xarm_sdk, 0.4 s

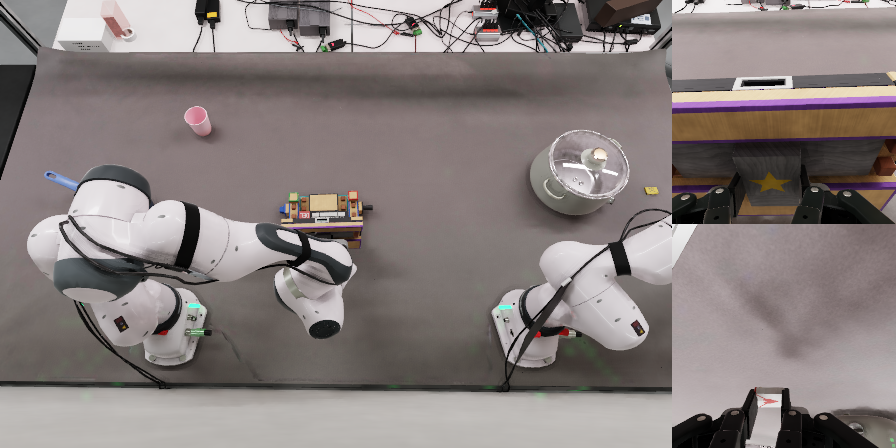R 302 -1102 60, 51 50 -70, -71 70 -1, 24. L 190 76 131, 78 5 -63, 4 -100 -2, 47. Camera -154 26 1214, 34 1 -94, 1 -100 -1
right.set_servo_cartesian([301.7, -1102.0, 59.5, -179.5, 45.6, -134.4])
right.set_gripper_position(231)
left.set_servo_cartesian([190.1, 76.5, 131.5, -177.9, -51.0, 0.6])
left.set_gripper_position(451)

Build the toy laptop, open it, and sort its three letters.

right.set_servo_cartesian([300.6, -1103.7, 57.7, -180.1, 45.5, -134.8])
right.set_gripper_position(1)
left.set_servo_cartesian([179.1, 77.3, 124.3, -178.1, -56.1, 1.2])
left.set_gripper_position(63)
